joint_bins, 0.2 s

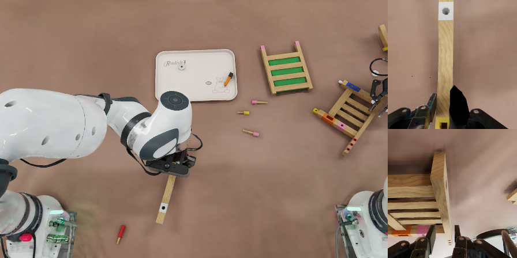R joints -14 22 -8 -127 15 105 15, 332 -599 68, -58 41 -70, -66 -75 11, 28. L joints -78 18 10 -135 -24 141 146, 149 93 43, -25 8 -96, 23 97 2, 21. Camera -82 7 1034, 35 2 -94, -1 -100 -2

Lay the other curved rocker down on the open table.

129 128 127 128 128 128 128 85 137 130 119 129 131 130 127 1
